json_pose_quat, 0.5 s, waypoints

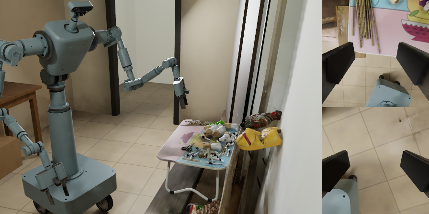R 444 -396 -203, 35 1 -94, -1 -100 -2, 88. L 700 458 145, 24 10 -97, 38 -92 -1, 70. Base. Camera 1746 -1235 855, -55 76 -34, 81 59 0
{"right": {"position": [0.444, -0.396, -0.203], "rotation": [0.009, -0.984, 0.009, -0.176], "gripper": 0.088}, "left": {"position": [0.700, 0.458, 0.145], "rotation": [0.028, -0.973, -0.192, -0.129], "gripper": 0.070}, "base": [0.000, 0.000, 0.000]}

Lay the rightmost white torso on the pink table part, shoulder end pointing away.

{"right": {"position": [0.443, -0.396, -0.203]}, "left": {"rotation": [0.028, -0.973, -0.191, -0.129], "gripper": 0.069}, "base": [0.024, 0.006, -0.039]}
